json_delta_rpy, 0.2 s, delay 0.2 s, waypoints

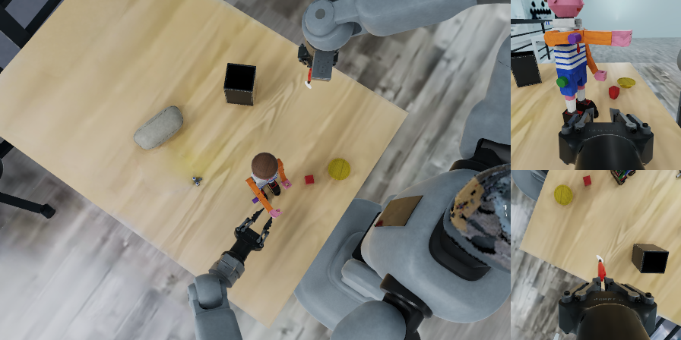R 429 -240 325, 10 -16 -98, 89 46 2, 8. L 330 104 84, 0 -93 -37, -100 0 0, 30. Camera 251 250 1356, 14 -18 -97, -82 -57 -1

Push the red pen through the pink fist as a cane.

{"right": {"position": {"x": -46.2, "y": 69.2, "z": -9.3}, "rotation": {"roll": -0.3, "pitch": -0.5, "yaw": 17.7}, "grip": 0.00}, "left": {"position": {"x": 0.3, "y": -0.2, "z": 0.3}, "rotation": {"roll": 0.0, "pitch": 0.3, "yaw": 0.0}}}
